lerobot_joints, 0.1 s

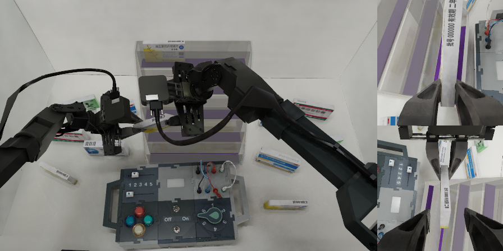R joints 38 9 -5 20 60 -72, 351 64 331, 15 53 -84, 95 18 27, 41. L joints -1 -2 36 -64 53 127, 363 144 239, 29 -72 -63, -95 -16 -26, 12. Camera 14 7 862, 49 2 -87, 3 -100 0
{"right_j1.pos": 37.7, "right_j2.pos": 9.1, "right_j3.pos": -4.7, "right_j4.pos": 20.2, "right_j5.pos": 59.6, "right_j6.pos": -72.1, "right_grip.pos": 61, "left_j1.pos": -0.5, "left_j2.pos": -1.9, "left_j3.pos": 35.5, "left_j4.pos": -64.1, "left_j5.pos": 53.4, "left_j6.pos": 126.8, "left_grip.pos": 17}

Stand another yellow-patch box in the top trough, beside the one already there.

{"right_j1.pos": 37.5, "right_j2.pos": 10.7, "right_j3.pos": -3.0, "right_j4.pos": 22.6, "right_j5.pos": 56.3, "right_j6.pos": -73.6, "right_grip.pos": 47, "left_j1.pos": -0.5, "left_j2.pos": -1.9, "left_j3.pos": 35.5, "left_j4.pos": -64.1, "left_j5.pos": 53.4, "left_j6.pos": 126.8, "left_grip.pos": 10}
